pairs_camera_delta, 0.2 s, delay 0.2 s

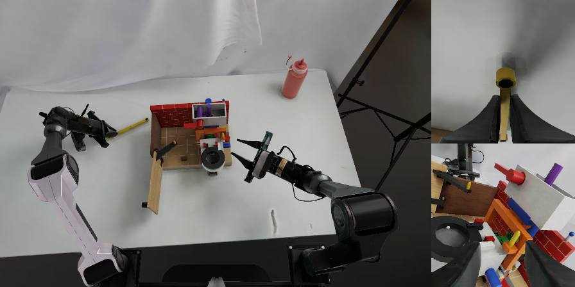R 71 14 820, -85 -40 34, 40 -91 -7, 39. L -401 -42 1027, 45 16 88, -50 -77 40, 8. Camera 940, -1 -42 -91

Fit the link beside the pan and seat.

R: position x=+0 y=+0 z=+0 grip=+1 | L: position x=-3 y=-13 z=-15 rotation rx=+2.4 ry=-1.0 rz=+0.4 grip=-8
